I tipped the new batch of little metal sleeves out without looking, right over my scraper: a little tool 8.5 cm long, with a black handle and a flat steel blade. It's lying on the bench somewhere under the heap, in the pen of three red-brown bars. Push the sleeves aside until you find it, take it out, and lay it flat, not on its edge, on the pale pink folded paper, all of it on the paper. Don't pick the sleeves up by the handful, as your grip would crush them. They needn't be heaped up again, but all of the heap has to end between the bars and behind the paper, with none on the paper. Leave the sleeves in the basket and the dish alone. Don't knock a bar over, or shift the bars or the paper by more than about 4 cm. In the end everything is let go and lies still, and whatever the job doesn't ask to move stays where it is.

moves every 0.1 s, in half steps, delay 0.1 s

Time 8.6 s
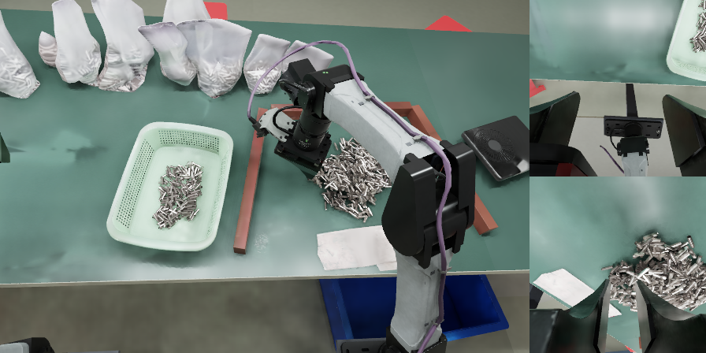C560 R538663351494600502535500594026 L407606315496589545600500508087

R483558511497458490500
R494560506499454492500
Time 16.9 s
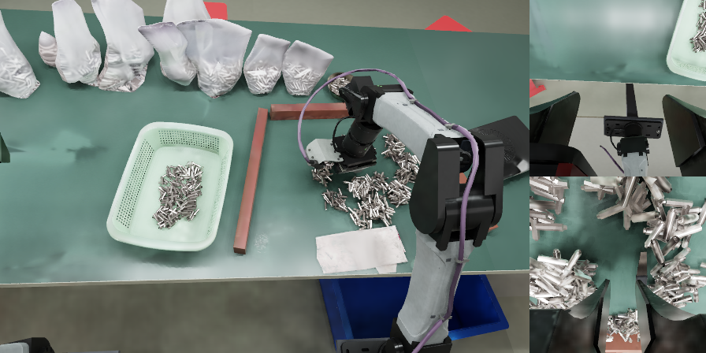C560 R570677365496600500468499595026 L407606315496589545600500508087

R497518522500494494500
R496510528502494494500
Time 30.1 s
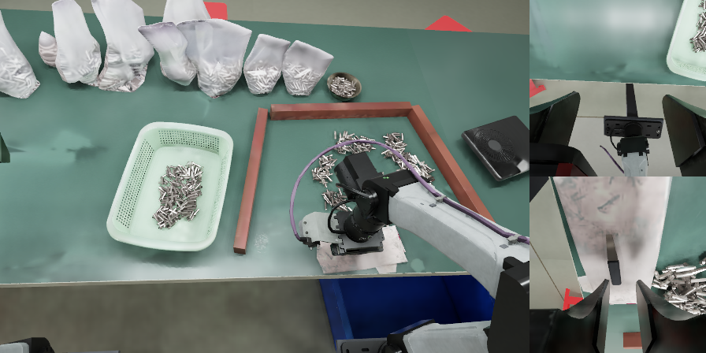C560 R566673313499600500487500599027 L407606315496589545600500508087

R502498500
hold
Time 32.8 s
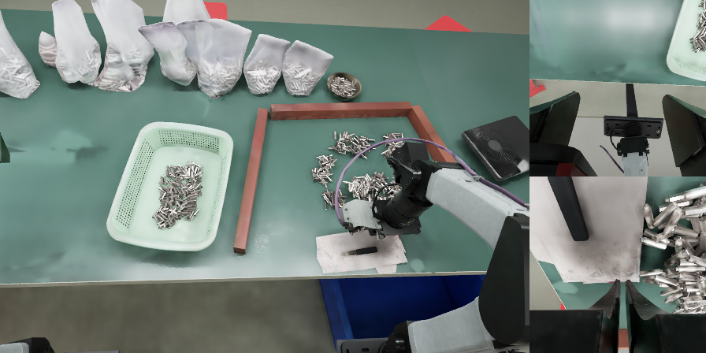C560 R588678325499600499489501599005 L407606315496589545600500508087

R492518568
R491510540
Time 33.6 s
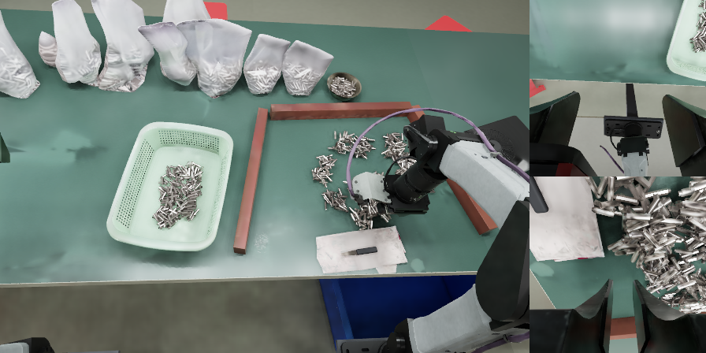C560 R591664334488599504495495600029 L407606315496589545600500508087

R486402469486508555511
R482418467486504553511
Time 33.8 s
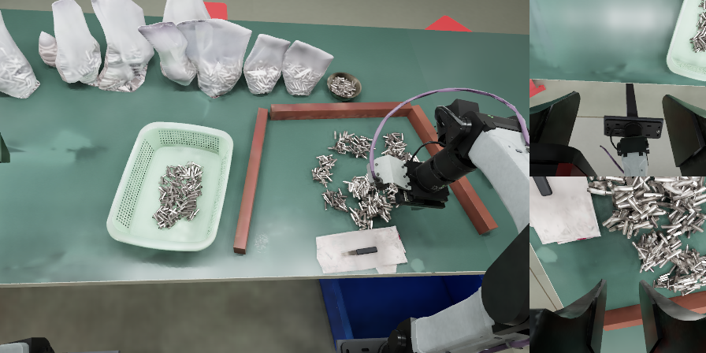C560 R593656334480598506499494600036 L407606315496589545600500508087

R478432468487502551506
R472470472483498539500
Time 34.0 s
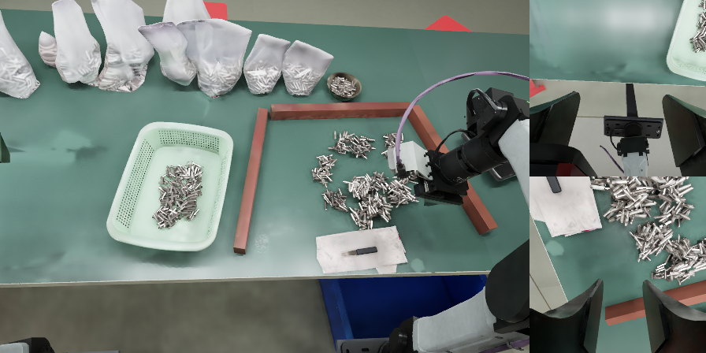C560 R595646333469595508503492600044 L407606315496589545600500508087

R470500476482496529500
R469518482483496521500
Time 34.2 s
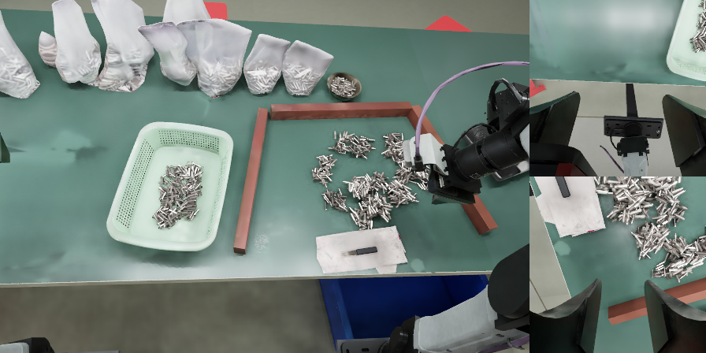C560 R594643331463593507503494600045 L407606315496589545600500508087

R475520488487496515500
R480520495489498511500
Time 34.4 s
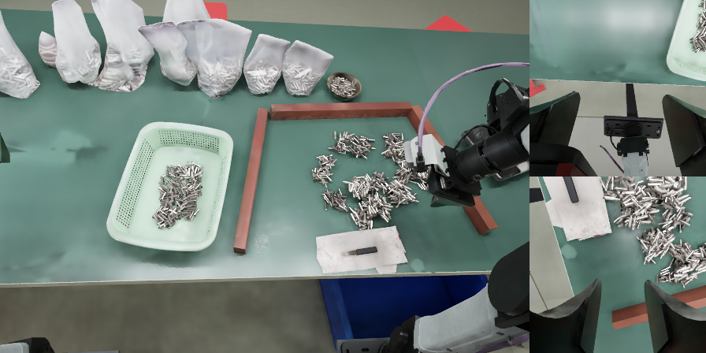C560 R593643330461592505503496600045 L407606315496589545600500508087

R482520497491498511500
R486518497491498509500
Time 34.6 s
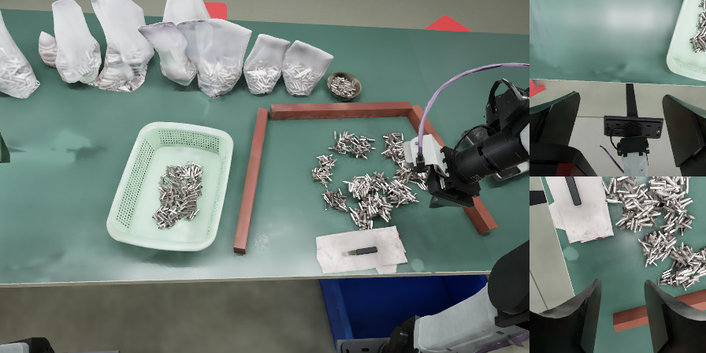C560 R593644330459591503503498600045 L407606315496589545600500508087

R488512497496498506500
R492506497
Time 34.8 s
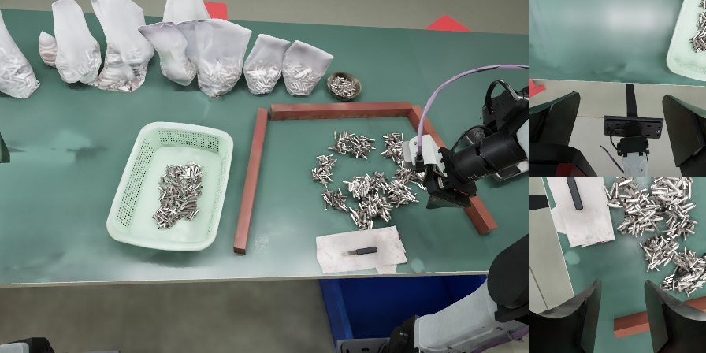C560 R592645330457590502502499600045 L407606315496589545600500508087

R494504498
R496504496
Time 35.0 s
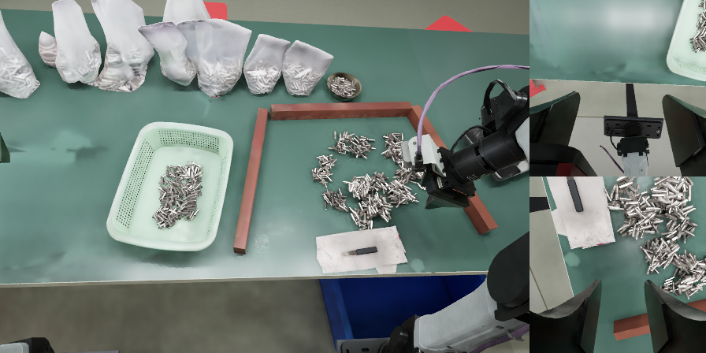C560 R592645331457590502502499600045 L407606315496589545600500508087

R498504496
R500502496
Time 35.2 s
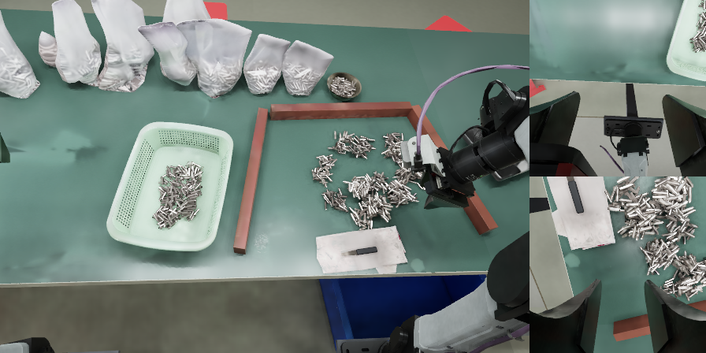C560 R591646330457590501502500600045 L407606315496589545600500508087

hold
hold
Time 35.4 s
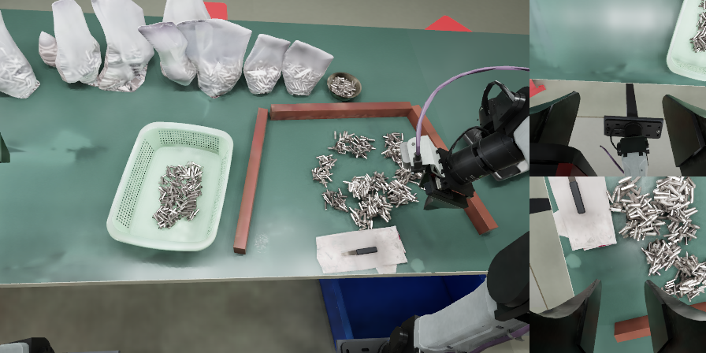C560 R591646330457590501502500600045 L407606315496589545600500508087

hold
R489520491501496488492
R477540484499490478492
R469556480504486464483
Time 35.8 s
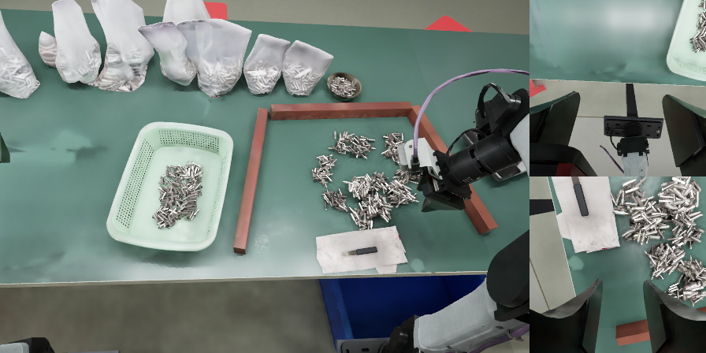C560 R587650327457590494497505600038 L407606315496589545600500508087

R479554491515486453488
R497536508521494457492
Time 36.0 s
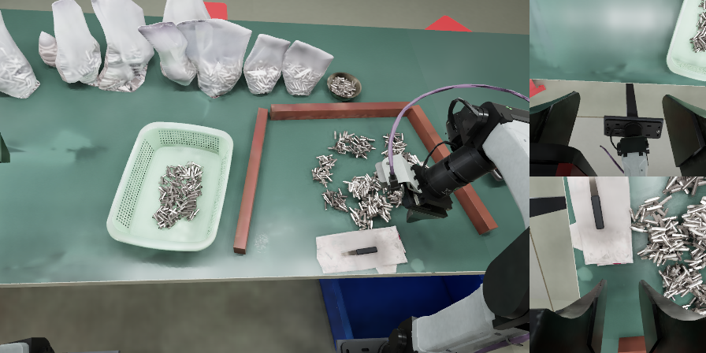C560 R582656322464592489490508599026 L407606315496589545600500508087

R503538516525496456488
R501544520525496454488
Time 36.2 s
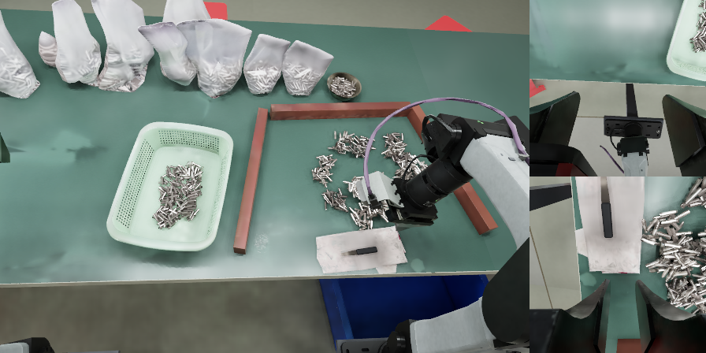C560 R580660320471595489486507599021 L407606315496589545600500508087

R501538516523498459493
R501540522525500462493
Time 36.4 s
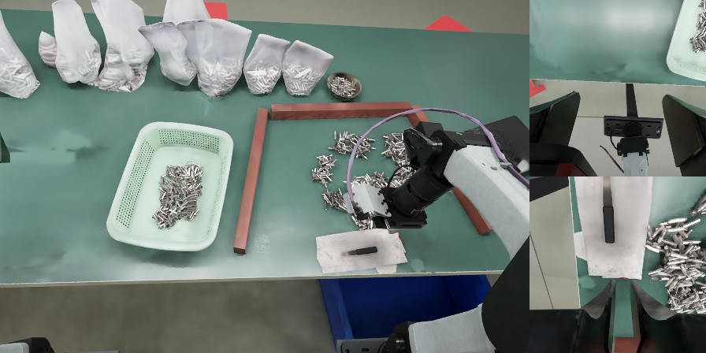C560 R576665317481597487480509598015 L407606315496589545600500508087

R506540530528502466493
R500542528528502468500
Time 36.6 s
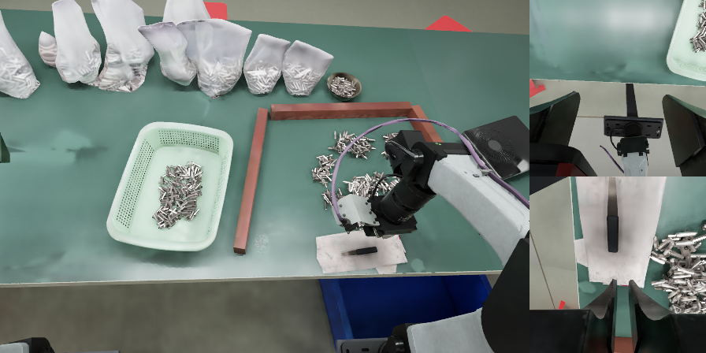C560 R576669316487598488479509597007 L407606315496589545600500508087

R506524534528504474500
R511518543527508482500
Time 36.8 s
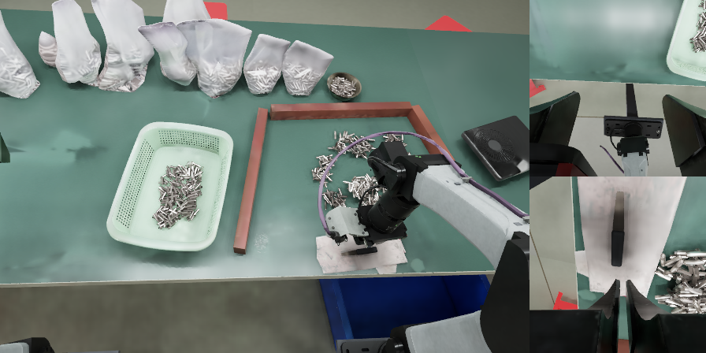C560 R574673315493599488476510597006 L407606315496589545600500508087

R515516545525510486500
R513520539521510489500
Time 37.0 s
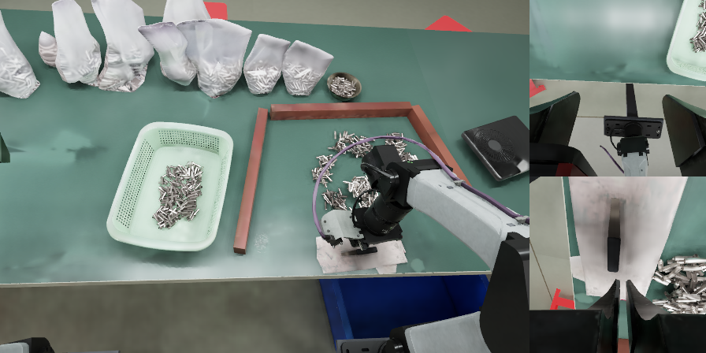C560 R574674316494599491477507597006 L407606315496589545600500508087

R510520535519508491500
R510520533517508491500
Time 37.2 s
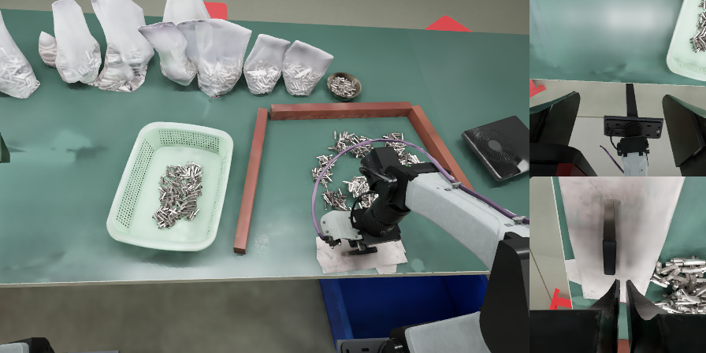C560 R574676316495600494477505597006 L407606315496589545600500508087

R510520531515508491500
R510518529513508491500
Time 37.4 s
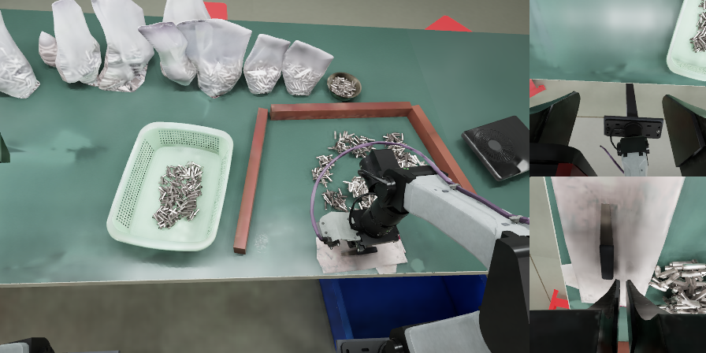C560 R574678317495600494478504597006 L407606315496589545600500508087

R510518529513508491500
R512516527513506493500
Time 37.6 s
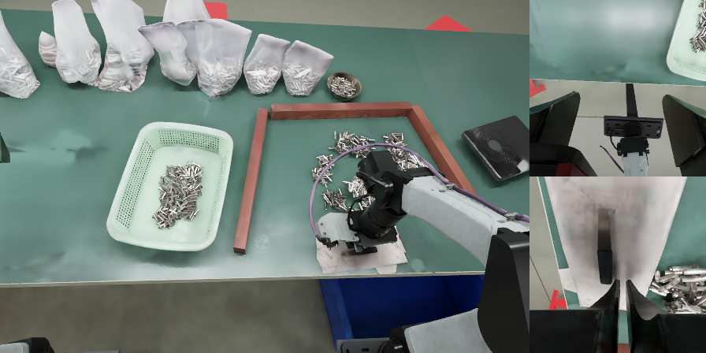C560 R574679317495600494478504597006 L407606315496589545600500508087

R512512527513506493500
R512508527513506493500
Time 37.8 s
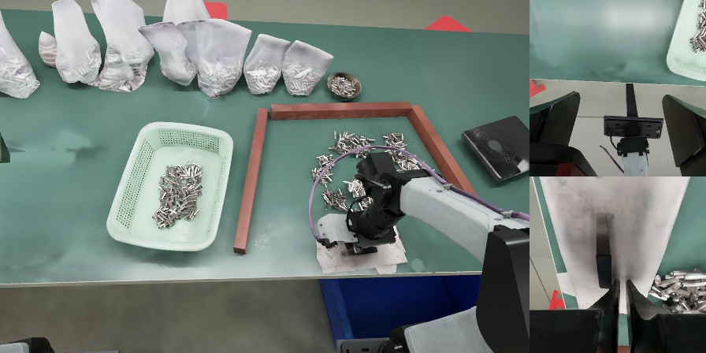C560 R574680317495600495478504597006 L407606315496589545600500508087

R512504527513506493500
R512504527513506493500
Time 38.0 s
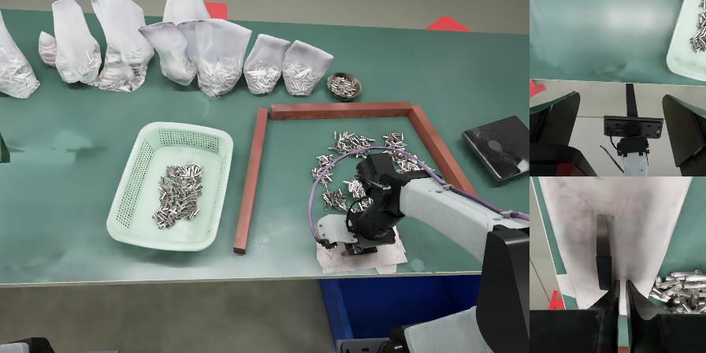C560 R574681317495600495478504597006 L407606315496589545600500508087

R512504527511506493500
R512504527513506493500
R512504527511506493500
R513502523511506493500
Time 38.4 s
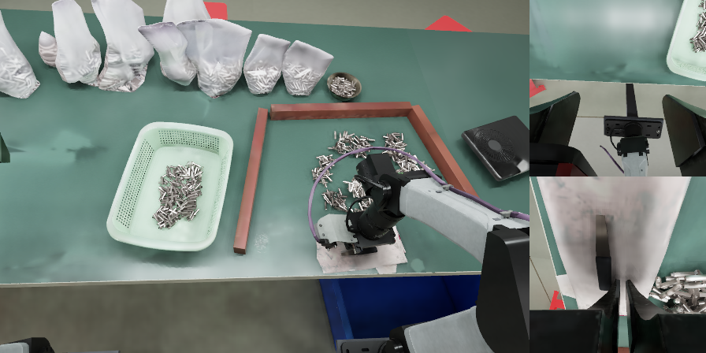C560 R574681317495600495479504598006 L407606315496589545600500508087

R513502523511504493500
R513502523509504493500
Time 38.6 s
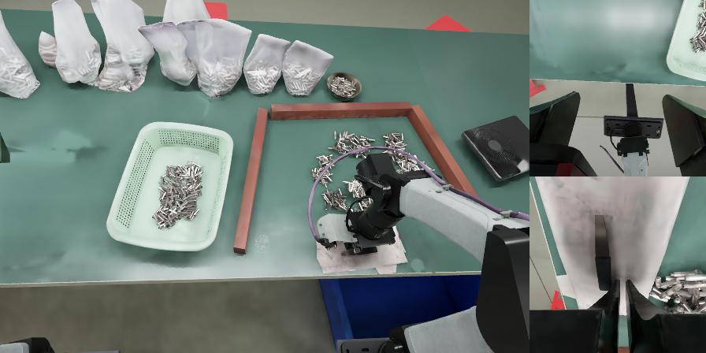C560 R574681317495600495479504598006 L407606315496589545600500508087

R511496521509502493500
R509490517509502493500
